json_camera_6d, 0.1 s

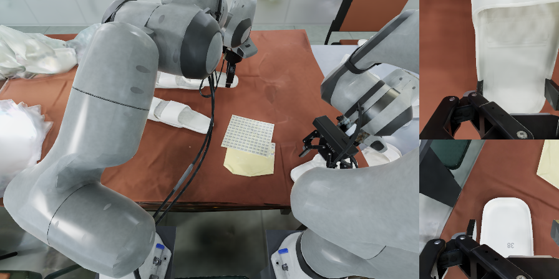R 313 90 728, -39 66 64, -38 -75 54, 87. L 80 -256 1002, -10 57 82, 9 -81 57, 73. Camera 710, -2 -58 -81
{"right": {"position": [0.313, 0.090, 0.728], "rotation": [-0.839, 0.028, -0.544, -0.378, -0.749, 0.544], "gripper": 0.087}, "left": {"position": [0.080, -0.256, 1.002], "rotation": [-0.991, -0.132, -0.027, 0.093, -0.814, 0.574], "gripper": 0.073}}

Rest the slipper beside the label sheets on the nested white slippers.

{"right": {"position": [0.313, 0.094, 0.734], "rotation": [-0.839, 0.028, -0.544, -0.377, -0.749, 0.544], "gripper": 0.087}, "left": {"position": [0.078, -0.254, 1.006], "rotation": [-0.989, -0.143, -0.030, 0.101, -0.813, 0.574], "gripper": 0.034}}
